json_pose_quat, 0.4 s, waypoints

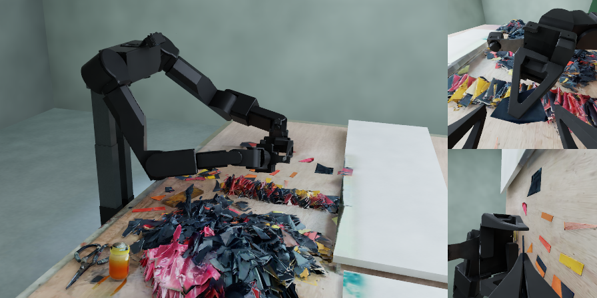R 546 41 113, 27 92 -30, 7 -33 -94, 1. L 541 54 115, 17 -97 -19, -98 -18 1, 78. Camera 980 -1734 812, -32 88 -34, 94 34 0
{"right": {"position": [0.546, 0.041, 0.113], "rotation": [0.576, -0.805, 0.049, -0.130], "gripper": 0.001}, "left": {"position": [0.541, 0.054, 0.115], "rotation": [0.411, 0.594, -0.492, 0.486], "gripper": 0.078}}

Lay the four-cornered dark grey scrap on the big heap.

{"right": {"position": [0.541, 0.017, 0.121], "rotation": [0.577, -0.804, 0.055, -0.131], "gripper": 0.000}, "left": {"position": [0.544, 0.083, 0.122], "rotation": [0.365, 0.653, -0.438, 0.499], "gripper": 0.039}}
